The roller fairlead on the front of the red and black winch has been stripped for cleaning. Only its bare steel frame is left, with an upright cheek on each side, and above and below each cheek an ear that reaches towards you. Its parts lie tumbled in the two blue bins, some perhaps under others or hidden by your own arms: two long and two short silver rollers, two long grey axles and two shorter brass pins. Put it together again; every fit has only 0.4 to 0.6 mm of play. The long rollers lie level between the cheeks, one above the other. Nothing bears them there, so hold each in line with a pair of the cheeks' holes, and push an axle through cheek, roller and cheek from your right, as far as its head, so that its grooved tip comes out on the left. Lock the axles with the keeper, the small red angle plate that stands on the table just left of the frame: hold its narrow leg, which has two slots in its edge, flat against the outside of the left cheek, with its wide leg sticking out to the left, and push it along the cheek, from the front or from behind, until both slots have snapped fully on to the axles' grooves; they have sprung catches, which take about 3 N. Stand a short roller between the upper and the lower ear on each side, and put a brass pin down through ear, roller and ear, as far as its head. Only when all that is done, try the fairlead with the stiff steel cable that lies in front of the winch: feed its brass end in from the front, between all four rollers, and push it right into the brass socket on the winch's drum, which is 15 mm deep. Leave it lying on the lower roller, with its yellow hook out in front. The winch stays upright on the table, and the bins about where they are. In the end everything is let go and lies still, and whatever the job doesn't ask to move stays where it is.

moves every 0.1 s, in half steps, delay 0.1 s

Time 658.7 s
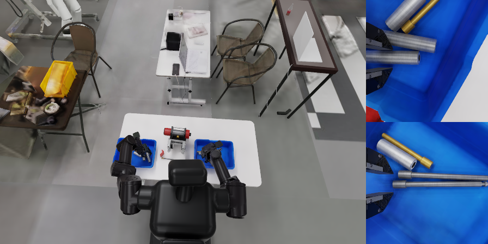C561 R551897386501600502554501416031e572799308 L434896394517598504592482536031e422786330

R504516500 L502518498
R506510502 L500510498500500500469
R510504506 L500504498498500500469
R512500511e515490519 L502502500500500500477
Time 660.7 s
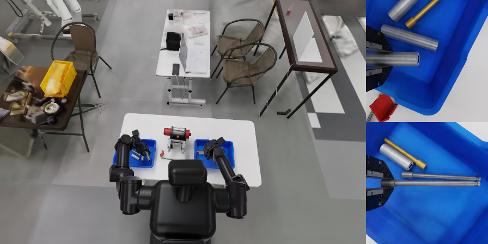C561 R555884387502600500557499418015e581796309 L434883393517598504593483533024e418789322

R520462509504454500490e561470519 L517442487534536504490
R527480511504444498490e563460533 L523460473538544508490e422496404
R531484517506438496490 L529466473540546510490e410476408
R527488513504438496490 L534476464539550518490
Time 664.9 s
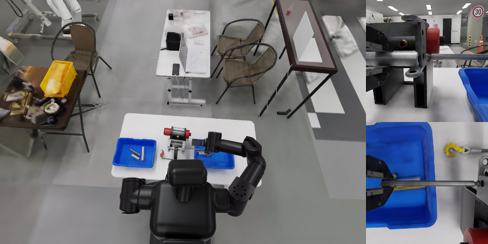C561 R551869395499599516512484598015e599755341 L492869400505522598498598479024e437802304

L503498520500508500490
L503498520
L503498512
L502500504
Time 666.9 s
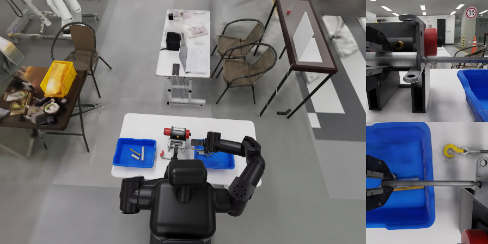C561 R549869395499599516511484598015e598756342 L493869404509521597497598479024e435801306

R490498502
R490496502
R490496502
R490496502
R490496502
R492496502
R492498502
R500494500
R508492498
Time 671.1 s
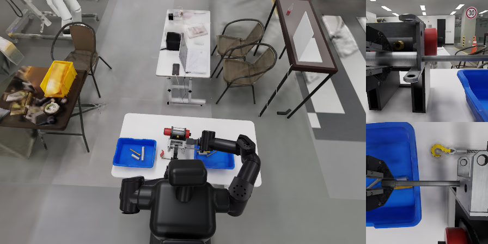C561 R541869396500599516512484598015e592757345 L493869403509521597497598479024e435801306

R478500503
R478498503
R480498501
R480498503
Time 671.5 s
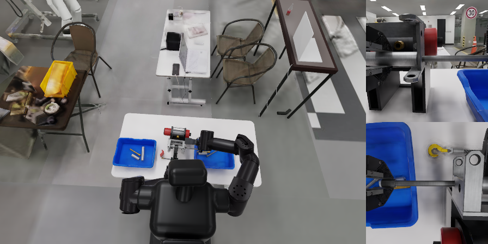C561 R539869397500599516512484598015e590758346 L493869403509521597497598479024e435801306

R476498503
R476498503
R478498503
R478498503
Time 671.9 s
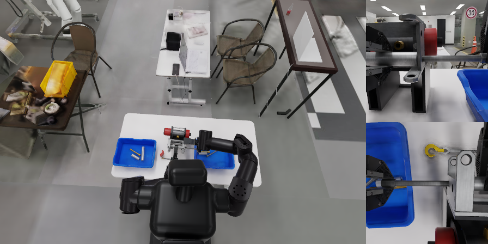C561 R537869397500599516512484598015e588758346 L493869403509521597497598479024e435801306

R476496503
R478496503
R476498503
R472498503
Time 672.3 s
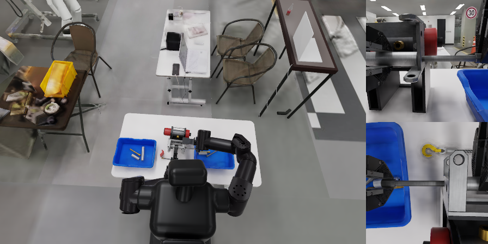C561 R535869397500599516512484598015e586758347 L493869403509521597497598479024e435801306

R476496503
R478496503
R474498503
R474496503
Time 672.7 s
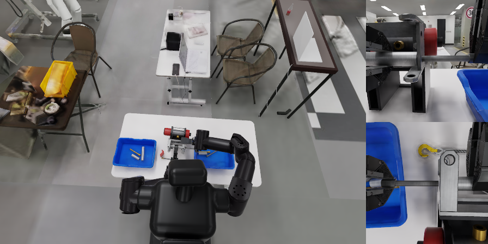C561 R532869398500599516512484598015e584759347 L493869403509521597497598479024e435801306

R476496503
R476496503
R476496503
R476498503e488512499
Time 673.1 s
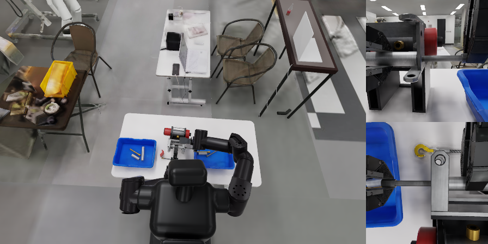C561 R530869398500599516512484598015e582759348 L493869403509522597497598479024e435801306

R472498503e486512499
R474498503
R478496503
R478496503
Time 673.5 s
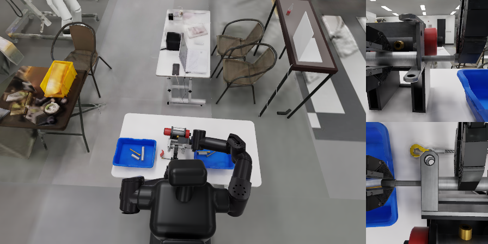C561 R527869398500599516512484598015e580761348 L493869403509521597497598479024e435801306

R478496503
R478496503
R476496503
R476496503
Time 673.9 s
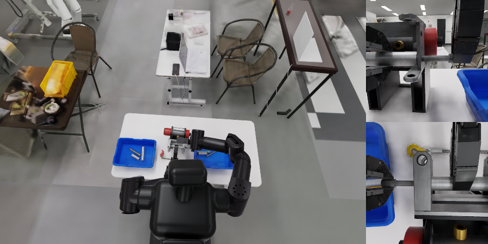C561 R525869398500599516512484598015e578761348 L493869403509522597497598479024e435801306

R476496503
R476496503
R478496503
R482496501
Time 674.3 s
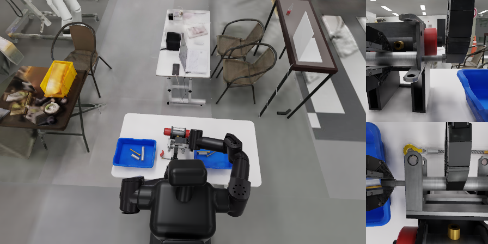C561 R522869399500599516512484598015e576761349 L493869403509521597497598479024e435801306

R486496501
R488496501
R488496501
R488496501
R488496501
R490496502
R490496502
R492496502
R486496501
R480498501
R476498503
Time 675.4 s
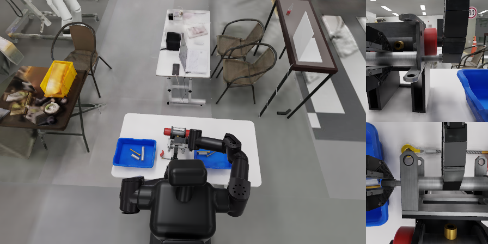C561 R520869399500599516512484598015e574762349 L493869403509522597497598479024e435801306

R478498503
R484498501 L498502500
R488498501 L498506498
R488498501 L500500500
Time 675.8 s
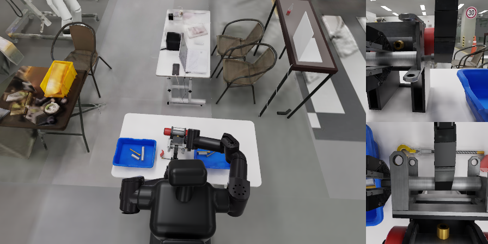C561 R518869399500599516512484598015e572762349 L493869403509521597497598479024e435801306

R486498501 L500494504
R484496501 L500496500
R500500500500500500490 L500500500
hold
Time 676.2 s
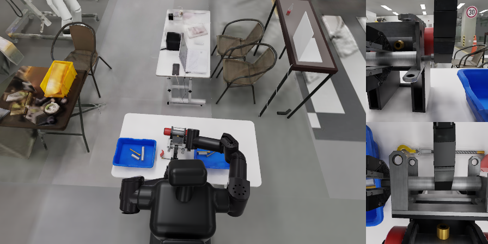C561 R518869399500599516512484598015e571762349 L493869403509522597497598478024e435801306

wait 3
R500500500 L500498500
R504498498502500504490 L502496500
R502498500 L500498500
R500498500 L500502502
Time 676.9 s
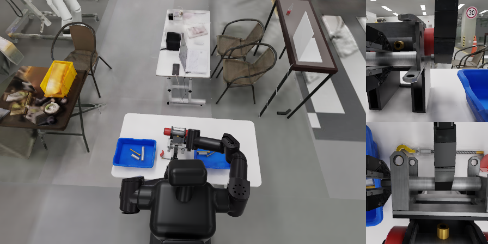C561 R518869399499599516512484598015e572762349 L493869403509522597497598479024e435801306

L498506498
R498500500 L498512496
R496500500 L498508494
R496498502 L500504494
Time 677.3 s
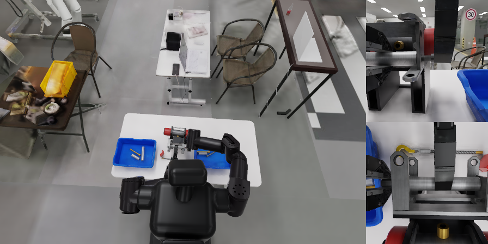C561 R518869399499599516512484598015e572762349 L493869403510520597497598480024e436801306

R492498502 L500504496
R488498501 L500504498
R482498501 L500504498
R476498501 L498504498
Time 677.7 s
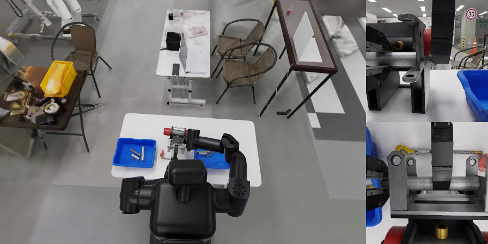C561 R517869399499599516513484598015e571762349 L493869403509521597497598480024e436801306

R480498501 L498504498
R488498501 L498504498
R496498500 L498504498
L498504498
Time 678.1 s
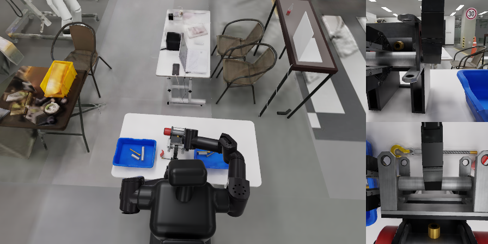C561 R514869400499599516513484598015e569763349 L493869403509521597497598479024e435801306

hold
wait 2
R498498500500500500514 L500502500500500500514
R498498500500500500514 L500502500500500500511
R500500500500500498511 L498502500500500500508
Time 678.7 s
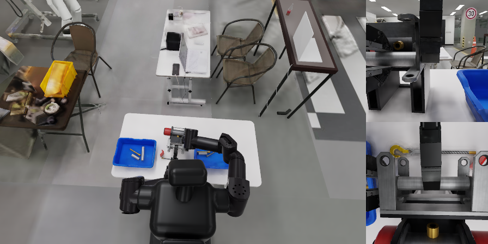C561 R513868400498599516512484598019e569763349 L493869403510521597497598479029e435801306

R508504500500500498505
R506504500
R506504500
R506504500
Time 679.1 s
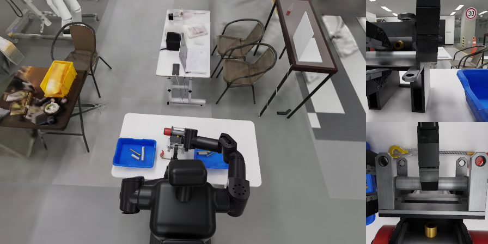C561 R513868400498599516512484598027e569762349 L493869403510521597497598479034e435801306

R526486497 L498494468
R546466494500504498500 L493486438
R558470497498522502500 L486490415492498494500
R556482497498538506500 L478490413487496487500
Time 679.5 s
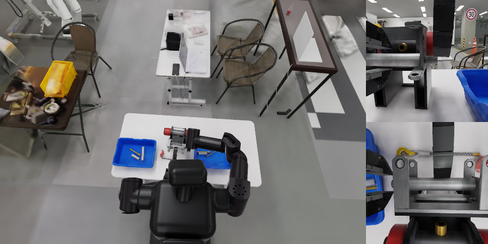C561 R518865399499599516515484598027e573762349 L491867396509521597498598479034e431801302

R547504488496554506500 L457498444473490475500
R531516483494562508500 L441508475464484464500
R519522479493564512500 L428500501464476460500
R519524477493566512500 L430504505460474458500
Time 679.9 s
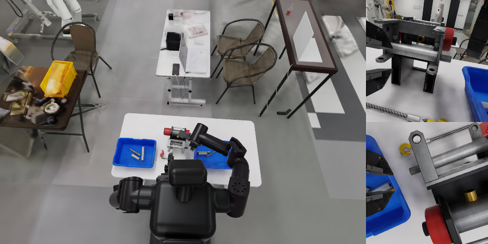C561 R527863399501599516551485585027e577770343 L482869386507540591519589459034e418798295

R519526473491568512500e480558457 L427502511462470460500
R517526473489568512500e482546463 L425500514464468464500
R529522485494568508500 L427500515464464466500
R523524479494568510500 L423500518463462468500
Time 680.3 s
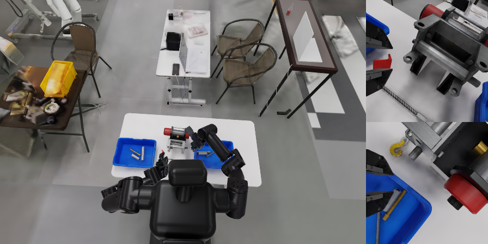C561 R532866397503599514585490552027e573781335 L468871386503565576553564444034e409794291

R515526471491566512500 L425500522465458470506
R515526473492566510500e490540449 L423502524465456474506e528516503
R517524477494566510500e502534452 L427502527465454476505
R531526479494564504500 L423504528465450478500
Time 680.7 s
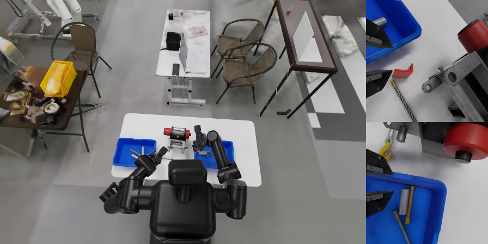C561 R536869395502599510600497506027e568791325 L453874388499584555579534449038e411795292

R527522479496564504500 L424500536467448482500
R517520479498564506500 L426500539469448485500
R519520479498564506500e504524450 L432502541469448487500
R521520481496564504500e508520456 L428502541466446490500
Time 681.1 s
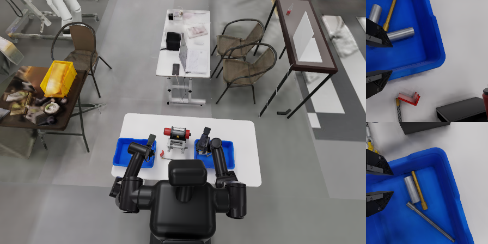C561 R541872393503600507591500459027e565797315 L439876392494595530596513475039e422797305

R529520481496560500500 L424500544468444494500
R521518481498562502500 L418502544466444498500
R517528483498556502500 L463498528480468497500
R513540485498546502500e499506482 L499490518496490496500
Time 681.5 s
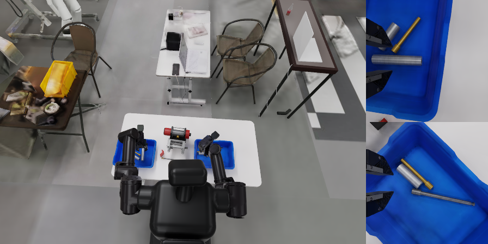C561 R547876391505600504564500423027e564800307 L424878399490599504599509509039e425788328

R505566488498526502500e516500501 L504500500e482492501
R506586490498506498500 Le476492499
R504556492 L486502497
R504516496
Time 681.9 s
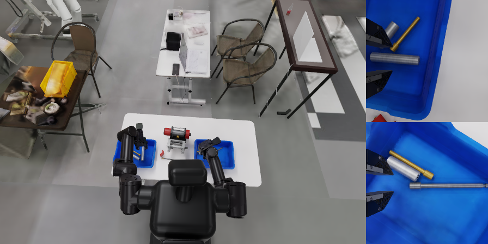C561 R548888389505600503550500413027e564800307 L424877400492600503599507512039e424785331

L496500500
hold
L494500500
L494500498
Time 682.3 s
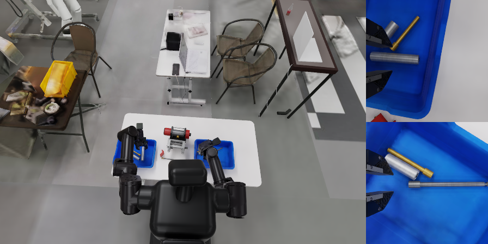C561 R548889389505600503550500413027e564800307 L424877400492600503599507512039e424785331

hold
hold
hold
hold
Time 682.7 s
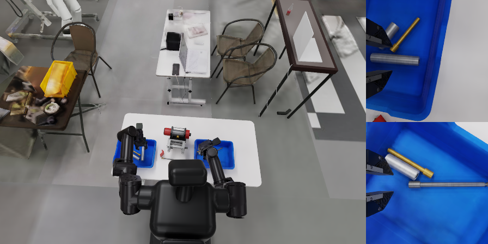C561 R548889389505600503550500413027e564800308 L424877400492600503599508512039e423785330

R539500512 L494548502516510493496
R577500524 L488596505533518486500
R565498521 L479578479516516497500
R524498509e524494511 L495532474500506502500
Re512496505 L506498502
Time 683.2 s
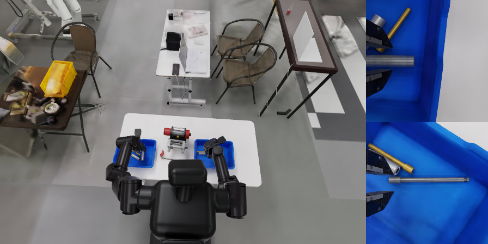C561 R558889393505600503550500413027e569799310 L422889400498599517600501505036e416788322

R504500500 L502498502
R502500500
hold
hold
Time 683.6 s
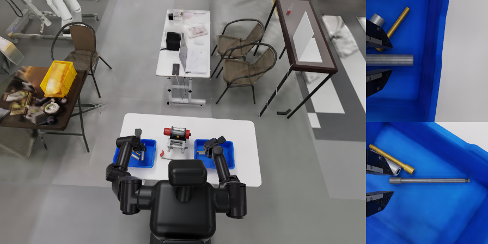C561 R558889393505600503550500413027e570798311 L422889401498598518600501505036e416788322

hold
R500508498 L502506500
R498514498 L502514500
R498516500 L502518500
R498516502e517492513 L502518498
R498516502e521492513 L502516500
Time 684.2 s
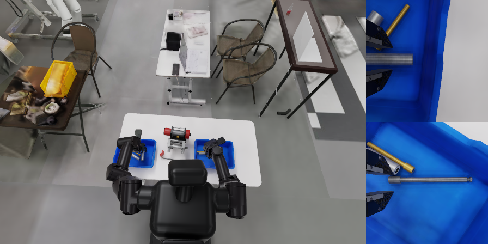C561 R557892392504600503550500413027e570798311 L422892401499598518600500505036e417788322

R510514500 L500516500
R504514500 L500516500
R500516500 L500518500
R500516500 L500518500
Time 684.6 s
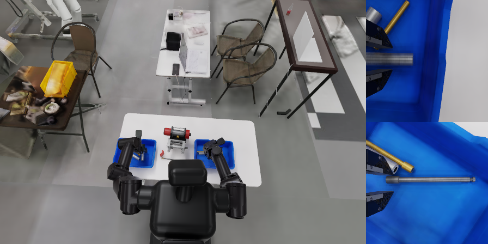C561 R557895392505600503550500413027e572797313 L423895401499598518600500505036e418788323

R498516502e509492514 L500516500
R498516502e511490517 L500516500
R508514502 L500516500
R504508502500498500472 L500510500500500500464
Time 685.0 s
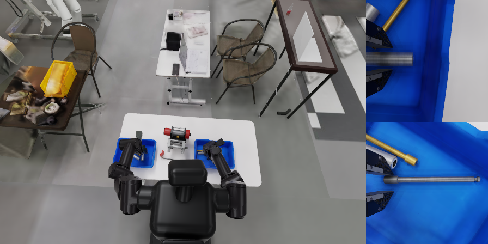C561 R557899392505600503550500413027e573796315 L423898401499598518600500505036e419788324

R502502502500498500472 L498502500500500500464
R500500502500498500481 L500500502500502500474
R500500500500500500486 L500500502500502500477
R500500500500500500486 L498498502500500500477
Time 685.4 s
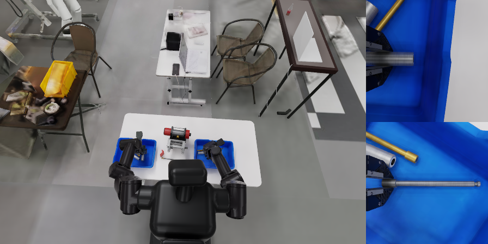C561 R557899392505600503551500414015e573795316 L423899400499598517600500504024e420788325

R500500500500500500486 L498498502500500500477
hold
hold
hold
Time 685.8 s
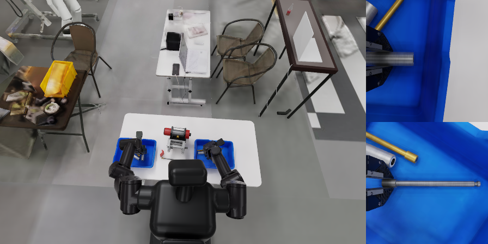C561 R557899392505600503551500414015e574795316 L423899401499598517600500504024e419788324

hold
R500458500 L500458500
R500416500 L500414500
R504400508504494500490 L502396508508506500490
R508404504502486500490 L510400502512512501490
R516432503502468500490 L526434491520530501490
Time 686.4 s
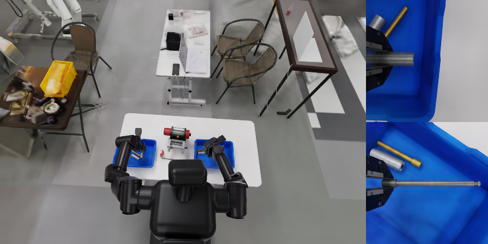C561 R557884392504600502554499416015e579796312 L424883400499598519600500501024e413788319

R522456507504452500490e565470515 L537462488530546501490
R528474505502442498490e567460527 L549484472532554508490
R531476511504438496490 L558492467533554512490
R527478511504438496490 L570492465535554514490
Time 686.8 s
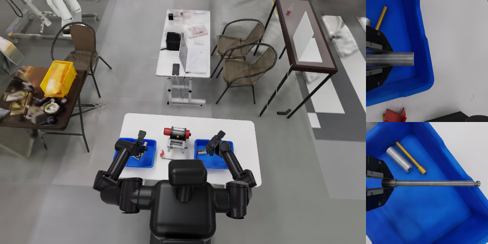C561 R560876392502600504580501441015e590791314 L430874400505591540595507471024e401785305

R524478509504438496490 L572492463535552514490
R520478511504438496490 L578492464535550516490
R518478511504440494490 L576492464535548520490
R513476513504440494490 L582492466537546522490
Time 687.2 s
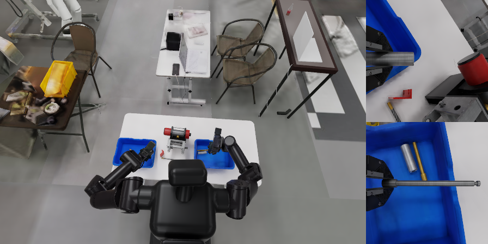C561 R563873392500600507599501483015e597783321 L444870396513578562577532444024e393781295

R510476510504438496490 L584490468539542524490
R507476512504438494490 L590490466541538526490
R503474512506438494490 L594490468541536528490
R493472512506436494490 L597490471541534530490
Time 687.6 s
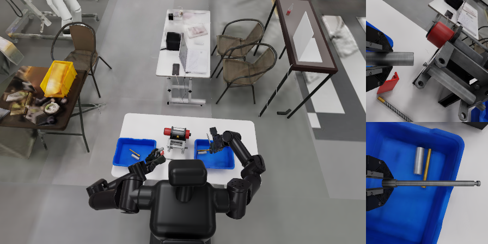C561 R564870393499600509596498528015e600775328 L459867392520559579549564440024e394782293

R496474510506436494490 L595488474543532532490
R490476510506436494490 L601488473545528532490
R494476510508436492490 L603488473544524534490
R488476507508436492490 L599490483539518532490
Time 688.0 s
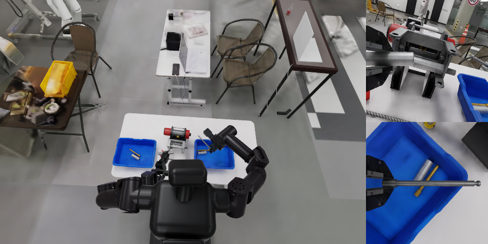C561 R562866394497599512573494568015e604765332 L478863388526536590517590459024e403790294

R486476505506438492490 L592490496537516530490e580544508
R482478505506438490490 L563494533523510517490e561530519
R482478509508436490490 L531504558508502506490
R470480509506448494490 L508494548506500504490
